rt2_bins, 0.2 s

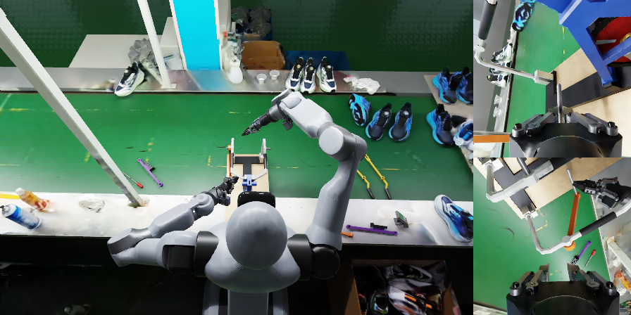R 608 29 307, 1 67 -74, -88 36 32, 29. L 480 58 90, 73 -50 -46, -54 -2 -84, 8. Camera -192 33 1330, 54 2 -84, 3 -100 -1

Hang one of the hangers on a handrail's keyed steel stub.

0 128 128 128 128 128 128 173 144 129 119 128 113 127 255
